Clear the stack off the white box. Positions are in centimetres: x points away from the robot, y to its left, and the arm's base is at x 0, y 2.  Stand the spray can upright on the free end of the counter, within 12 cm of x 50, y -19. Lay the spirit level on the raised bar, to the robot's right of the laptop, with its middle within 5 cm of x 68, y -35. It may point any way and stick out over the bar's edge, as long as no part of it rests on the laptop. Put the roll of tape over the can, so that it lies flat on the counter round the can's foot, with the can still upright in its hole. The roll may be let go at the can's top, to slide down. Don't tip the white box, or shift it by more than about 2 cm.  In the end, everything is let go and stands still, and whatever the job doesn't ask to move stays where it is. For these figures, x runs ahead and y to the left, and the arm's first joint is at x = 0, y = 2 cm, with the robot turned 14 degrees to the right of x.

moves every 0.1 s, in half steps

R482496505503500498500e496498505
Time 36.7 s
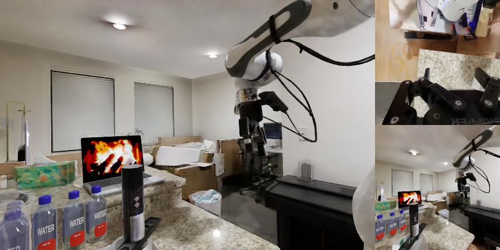C499 R555525397500594467433475430088e595448309

R431482512510496493500e484496515
R353464517521492489500e465490527
R263444507532488486500e444488542
R300452504525490491500e447488539
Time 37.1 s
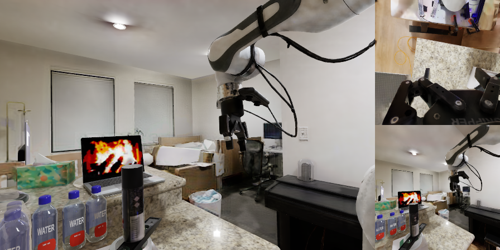C499 R535521397505597477436486425088e592448310

R254448475527488494500e433488544
R218446434529488500500e420490543
R279456444521492503500e435492533
R256452397520488506500e428494528
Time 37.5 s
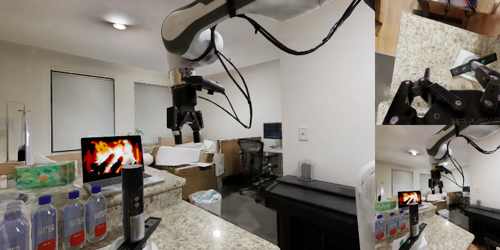C499 R498514387508599492442498419088e584446315

R261456365518486512500e428498521
R322464396510492512500e444498517
R341468384508492512500e447500513
R386474414504496509500e457500511
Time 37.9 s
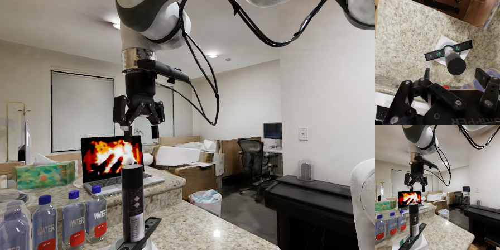C499 R470510368503600500448502415088e577446316

R424480449500498507500e469500511
R455488479
R476492499
R483494504
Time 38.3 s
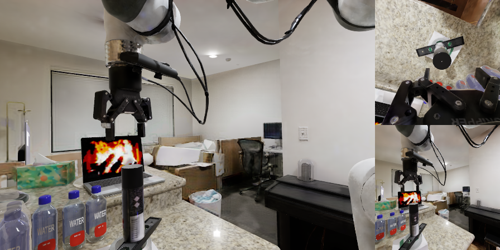C499 R465509363501600501449502414088e575446316

R486494504
R488492503
R489494502
R492496503
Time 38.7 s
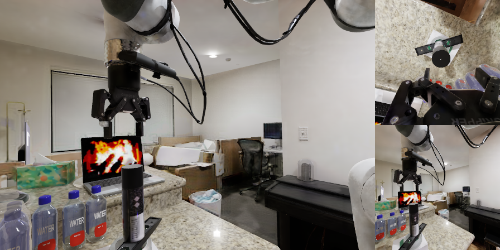C499 R463508363500600500448500414088e574446317

hold
hold
hold
hold
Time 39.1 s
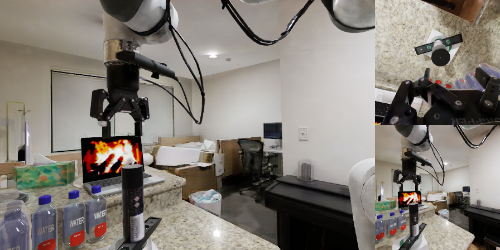C499 R462508364500600500448500415088e573446317

R503500498
R503500498
R503500498
R503500498
R503500498
R503500498
R503500498
R503500498
R503500498
R503500498
R503500498
R503500498
R503500498
R503500498
R510528505
R518554512
R522582519
R520594523
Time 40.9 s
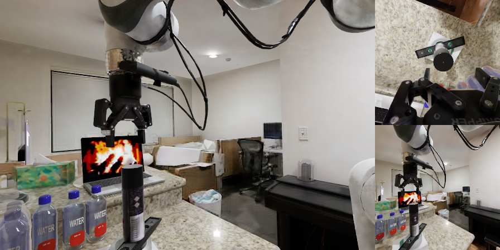C499 R465515365502600499447500415088e573446317

R516578521
R510570515503496505500
R505560511504496507500
R503554508504496507500
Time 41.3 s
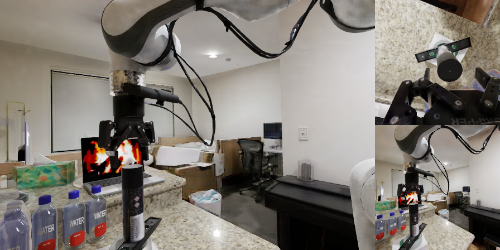C499 R466525366503600499446500416088e573446318

R503548508503496505500
R503534508503494505500
R500528507503494505500
R498526508503494508500
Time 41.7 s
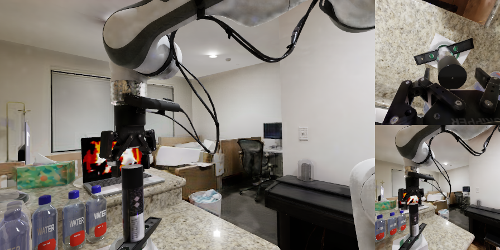C499 R467530366503600499446500416088e573446318

R498526508503496508500
R498528508503496505500
R498526508503496505500
R497526507503496505500
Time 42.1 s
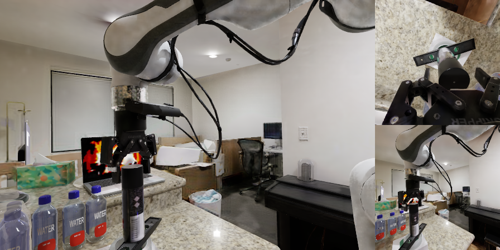C499 R467533366503600499446500416088e573446318

R495522508503496505500
R495518508503496505500
R494512509503496505500
R494510509502496506500
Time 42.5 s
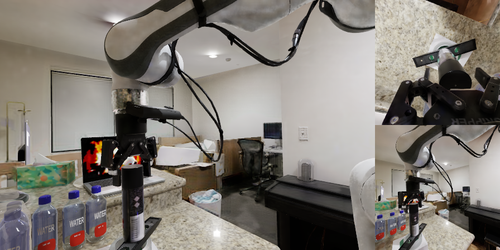C499 R467534366503600499446500416088e573446318

R494508509503496505500
R494508509503496505500
R497508507502496503500
R499506506
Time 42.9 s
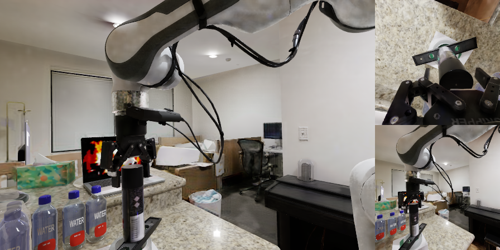C499 R466535367501600500447500415088e573446318

hold
hold
hold
hold
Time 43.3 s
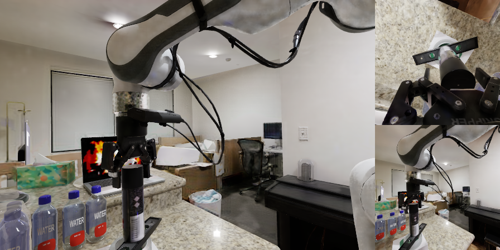C499 R466536367501600500448500415088e573446318

hold
hold
hold
hold
hold
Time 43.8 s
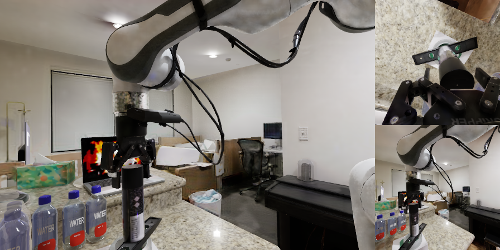C499 R466536367501600500448500415088e573446318

R501498502500500500460
R501498502500500500460
R502498499500500500460
R502498499500500500460
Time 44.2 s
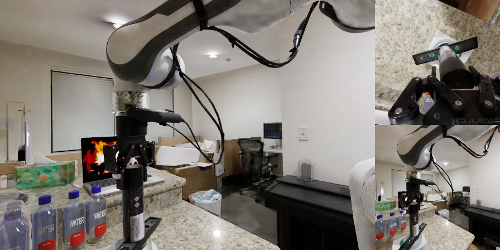C499 R466536367500600500448500415062e574446318

R502500499500500500460
R502500499500500500460
R502502499500500500460
R502502499500500500460
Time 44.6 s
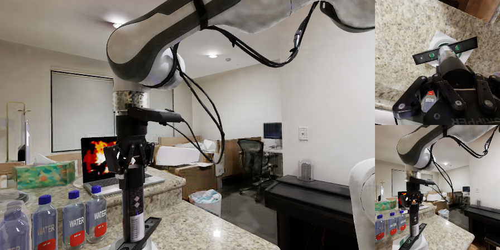C499 R466535367500600500448500415051e574446317

R502502499500500500460
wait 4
R500474500
R500446500
R500410500
R500380500
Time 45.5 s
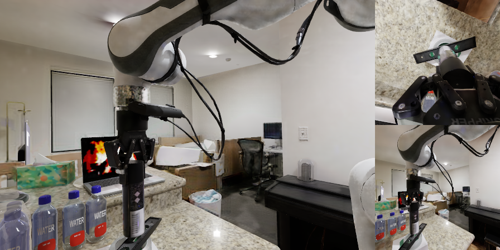C499 R466530367500600500448500415051e575446317

R498398501
R497428502
R497462502
R497482502
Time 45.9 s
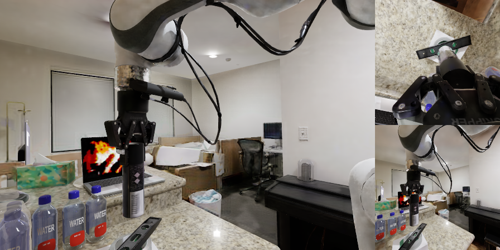C499 R467521367498600501448500415051e577446316

R497486502
R495486503
R493488504
R491490504
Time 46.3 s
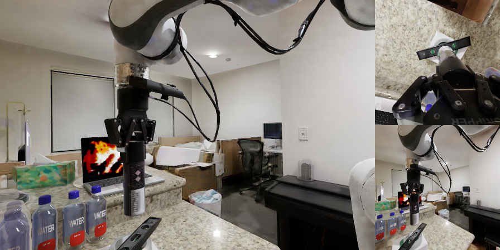C499 R467520367500600500448500415051e577446316

R492496503
R495500503
hold
hold
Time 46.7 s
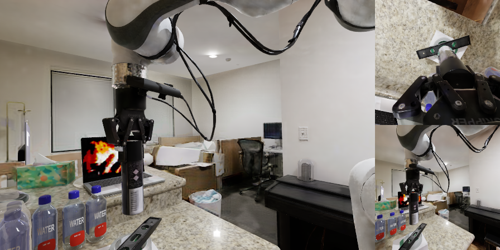C499 R466520367500600500448500415051e575446317

hold
R503498498
R503498498
R503498498
R503498498
R503498498
R503498498
R503498498
R503500498
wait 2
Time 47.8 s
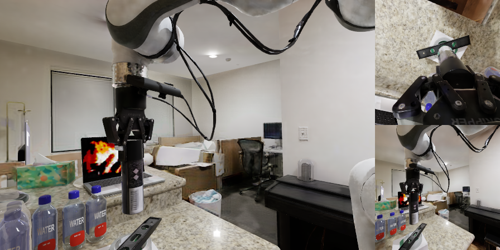C499 R466519367500600500448500415051e575446317

hold
R502504499
R516502525
R531500551
R532500556
R539500567
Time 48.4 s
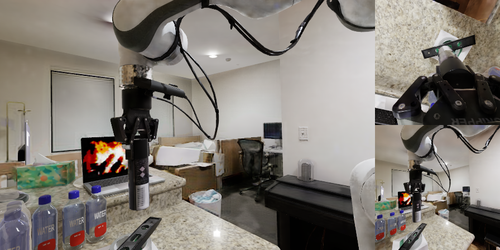C499 R469519373500600500448500415051e576446317

R543500572
R545502580
R535502561
R535506561
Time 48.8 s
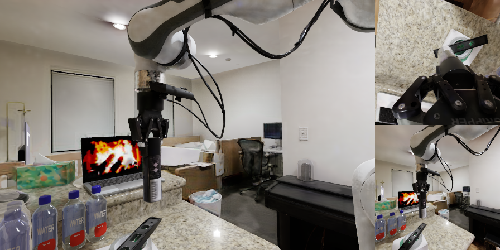C499 R475519384500600500447500415051e576446318

R535508565
R539512575
R529512562
R527522566
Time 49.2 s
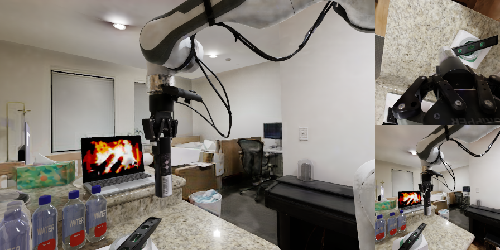C499 R482519393500600500447500415051e577446320

R525532572
R528540582
R517534570
R514546569
